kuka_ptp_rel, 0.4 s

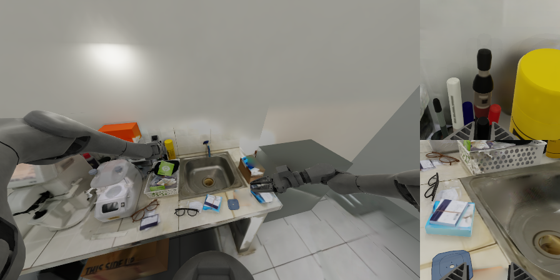R joints 17 -63 -121 -58 71 42 62, 478 -225 114, 14 85 -50, 99 -16 0, 33. L joints -43 44 141 -80 -132 -18 32, 771 408 148, 76 26 -59, 32 -95 0, 11. Base. Camera 51 24 712, 84 1 -54, 1 -100 0

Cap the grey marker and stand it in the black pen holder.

R: GRIP(34.4)
L: PTP_REL {A1 1.57, A2 -0.81, A3 -0.30, A4 1.56, A5 -0.22, A6 -0.38, A7 -0.68}
L: GRIP(0.0)
